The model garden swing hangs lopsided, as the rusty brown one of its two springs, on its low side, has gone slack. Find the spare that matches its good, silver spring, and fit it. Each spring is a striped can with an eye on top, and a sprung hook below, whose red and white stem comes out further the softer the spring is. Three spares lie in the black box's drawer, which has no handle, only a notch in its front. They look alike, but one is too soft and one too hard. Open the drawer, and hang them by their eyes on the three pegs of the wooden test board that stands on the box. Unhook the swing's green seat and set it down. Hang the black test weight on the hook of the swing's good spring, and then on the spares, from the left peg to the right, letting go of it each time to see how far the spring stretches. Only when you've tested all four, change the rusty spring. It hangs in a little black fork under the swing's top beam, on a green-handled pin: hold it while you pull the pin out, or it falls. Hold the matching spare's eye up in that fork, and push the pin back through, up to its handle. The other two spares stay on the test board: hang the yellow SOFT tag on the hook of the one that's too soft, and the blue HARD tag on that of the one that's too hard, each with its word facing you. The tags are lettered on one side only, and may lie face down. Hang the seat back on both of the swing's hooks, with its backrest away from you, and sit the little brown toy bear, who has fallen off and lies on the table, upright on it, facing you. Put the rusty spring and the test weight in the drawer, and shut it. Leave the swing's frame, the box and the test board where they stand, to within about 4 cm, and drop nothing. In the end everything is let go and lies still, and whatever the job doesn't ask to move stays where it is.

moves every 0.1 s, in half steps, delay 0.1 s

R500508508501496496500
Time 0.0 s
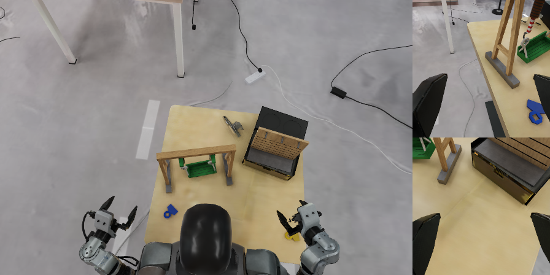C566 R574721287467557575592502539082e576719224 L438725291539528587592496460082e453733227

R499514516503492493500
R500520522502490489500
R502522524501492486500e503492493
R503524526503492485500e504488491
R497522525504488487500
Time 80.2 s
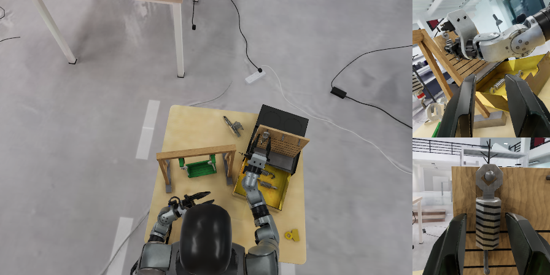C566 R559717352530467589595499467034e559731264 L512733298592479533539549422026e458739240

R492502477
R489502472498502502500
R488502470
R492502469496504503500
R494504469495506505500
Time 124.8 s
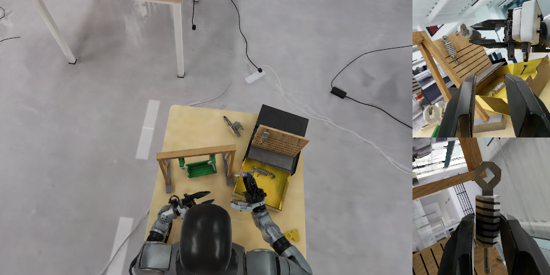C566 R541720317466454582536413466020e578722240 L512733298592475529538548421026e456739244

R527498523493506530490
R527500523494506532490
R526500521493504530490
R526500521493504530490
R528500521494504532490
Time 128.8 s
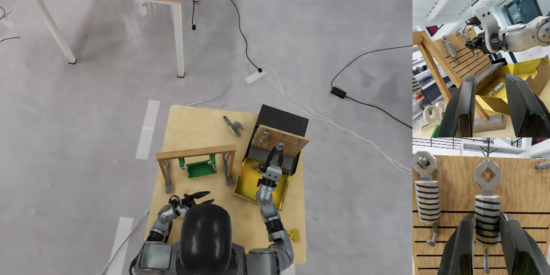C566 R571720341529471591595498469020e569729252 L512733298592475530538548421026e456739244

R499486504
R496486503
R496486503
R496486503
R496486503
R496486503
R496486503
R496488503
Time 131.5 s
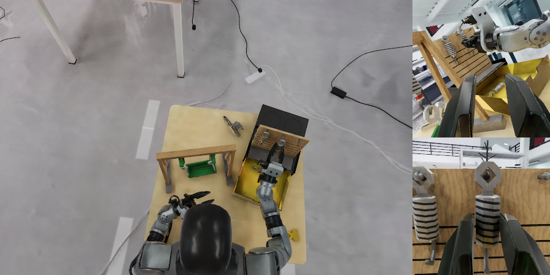C566 R572717343530467589595501469020e568729256 L512733298592475530538548421026e456739244

R501498506
R501498506
R501498506
R503500507
R503500507
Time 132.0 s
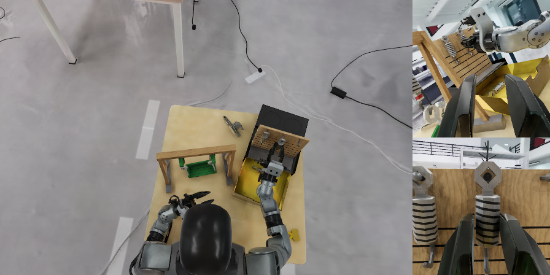C566 R572717345529466589595500469020e568729256 L512733298592475530538548421026e456739244

R504500509
R501502506
R501502506
R503502506
R503502506
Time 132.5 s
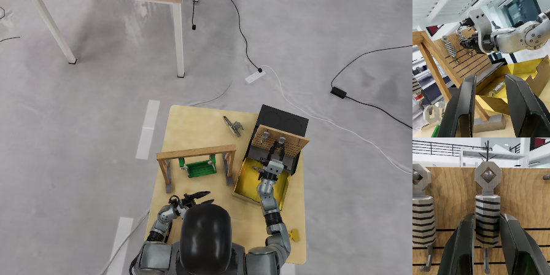C566 R573717346529466589595500469020e567729258 L512733298592475530538548421026e456739244

R503502504
hold
hold
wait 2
R500500502500502502515
R500500502500502500515
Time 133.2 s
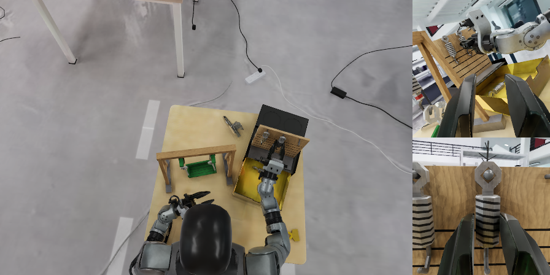C566 R573717347529466589595500469021e567729258 L512733298592475530538548421026e456739244

R500502500500502500512
R502504500
hold
hold
hold
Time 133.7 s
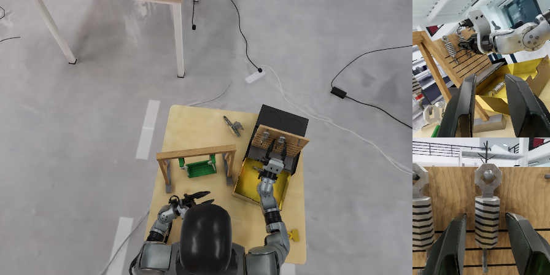C566 R573717347530466589595500468034e567729258 L512733298592475530538548421026e456739244

R497502494
R495502487
R490502478
R487502472497498496500
R487500474497496496500
R487504474491494494500
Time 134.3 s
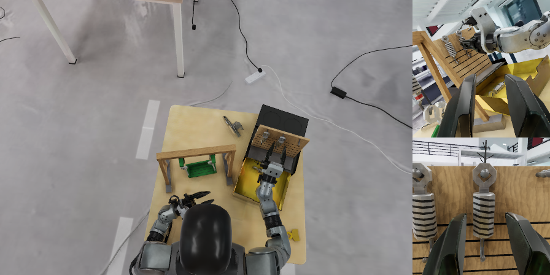C566 R572718343531467589595500468034e568730255 L512733298592475530538548421026e456739244

R487508474486492492500
R487510476484492493500
R490516478478488494500
R492522477470486491500
R493518485474488493500
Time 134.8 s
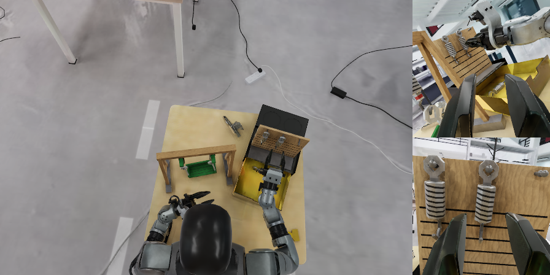C566 R570720337523475594596491474034e573727248 L512733298592475530538548421026e456739244

R495518485474488493500
R497526482470486489500
R499520484474488491500
R497520486474488491500
R499524484468486490500
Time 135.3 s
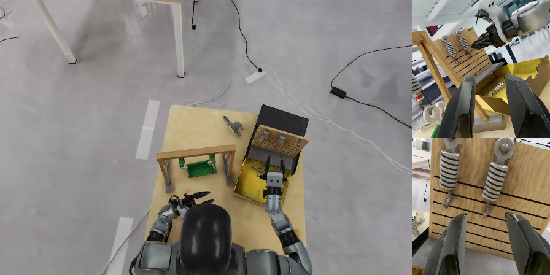C566 R568724333511494599597479488034e579720243 L512733298592475530538548421026e456739244

R500530480461484487495
R498530480459482487495
R499532484459482487500
R502532487461482487500
R502534489461484485500
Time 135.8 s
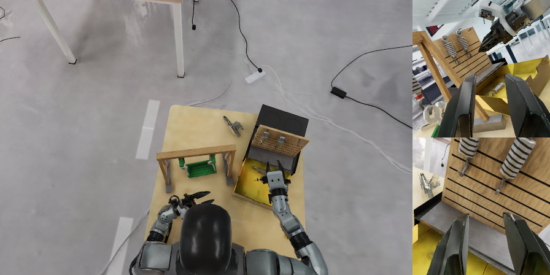C566 R567730330498521598594468509029e586710241 L512733298592475530538548421026e456739244

R504532489459484485500
R504532489459484485500
R506534489459484485500
R508536488459486485500
R512540486456486484500
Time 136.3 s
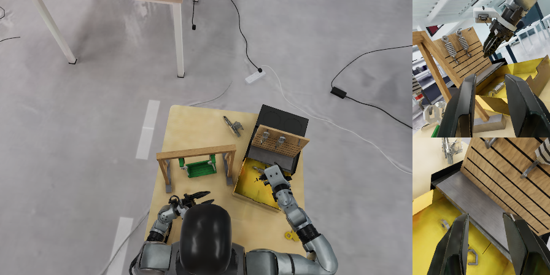C566 R566736328487548587587463533029e588701246 L512733298592475530538548421026e456739244

R511542484456486484500
R513542483456486482500
R517544483456488482500
R521542484456488480500
R524542485456488480500
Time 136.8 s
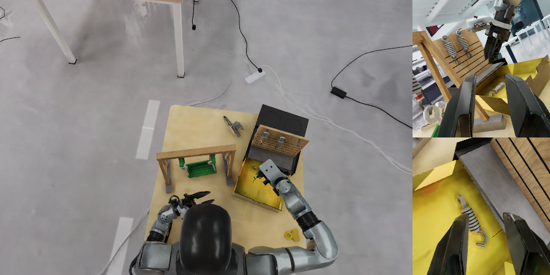C566 R564742326482572567576468556029e588697255 L512733298592475530538548421026e456739244

R522542486456488480500
R524542487457488480500
R525538491459490479500
R523530494470494483500
R526526495473496485500
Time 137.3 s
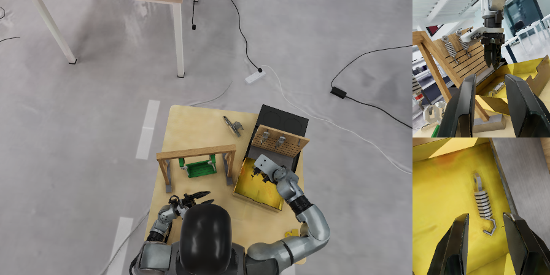C566 R564748324484590540563478574029e584696266 L512733298592475530538548421026e456739244

R522522498475496488500
R519518505477494488500
R518514501482496489500
R519512503484498491500
R517510503486498490500
